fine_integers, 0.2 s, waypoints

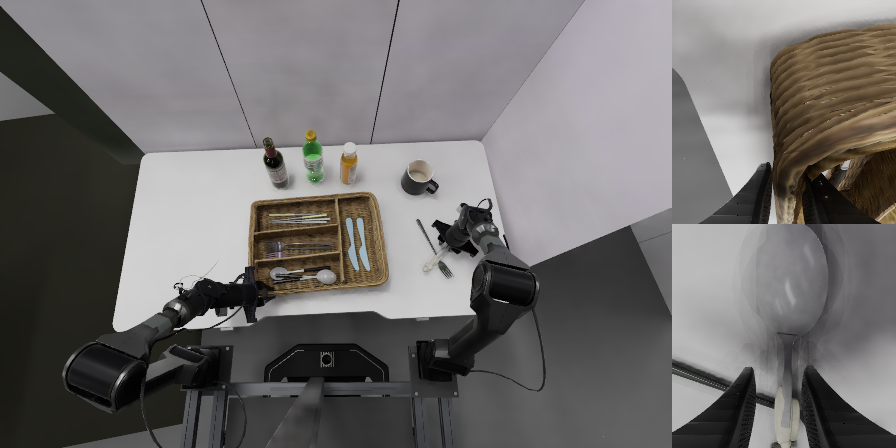R 315 -390 34, 0 1 -100, -68 -73 0, 25. L 175 140 68, 15 -52 -84, 99 7 13, 17. Camera 29 -39 1012, 35 -1 -94, -2 -100 1
31528,-39049,3357,-29172,11489,117,2504,17515,13964,6761,18242,18745,-3861,1693

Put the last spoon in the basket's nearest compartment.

31342,-39149,1567,-29236,11469,191,2598,17494,13930,6780,18195,18694,-3932,820
